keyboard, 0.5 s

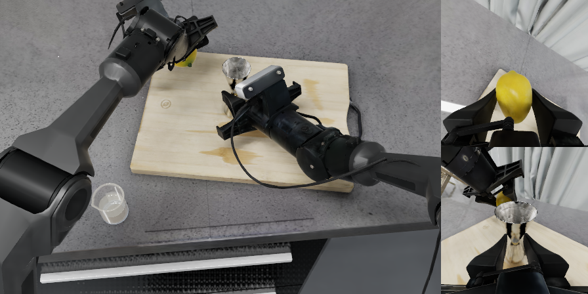R 29 644 513, -55 33 77, 81 0 59, 32. L -75 623 601, 5 76 65, 89 -33 32, 59. Camera 711, 0 85 53, 100 0 0

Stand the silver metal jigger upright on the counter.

R> f1 x25 L> x12
